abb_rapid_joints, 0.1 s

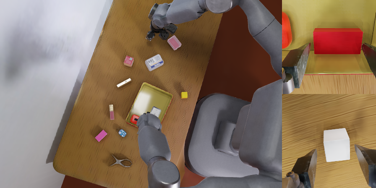R joints -140 -61 43 67 -19 24 -6, 571 -377 38, 19 -3 -98, 18 98 1, 49. L joints -39 -77 117 -90 -63 27 22, 426 118 33, 0 0 -100, -99 14 0, 63. Camera 445 180 1448, 5 -16 -99, -95 -31 0
T_ROB_R: MoveAbsJ [-140.5,-61.2,42.8,66.9,-18.6,24.1,-6.2], vmax, fine, tool0;
T_ROB_R: g_MoveTo 48.6;
T_ROB_L: MoveAbsJ [-38.6,-76.7,117.4,-89.8,-63.3,26.5,21.9], vmax, fine, tool0;
T_ROB_L: g_MoveTo 63.3;

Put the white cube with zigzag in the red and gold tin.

T_ROB_R: MoveAbsJ [-142.0,-61.6,43.1,65.7,-18.5,23.9,-6.0], vmax, fine, tool0;
T_ROB_R: g_MoveTo 22.3;
T_ROB_L: MoveAbsJ [-42.0,-75.7,117.0,-92.5,-63.8,27.4,23.0], vmax, fine, tool0;
T_ROB_L: g_MoveTo 62.6;
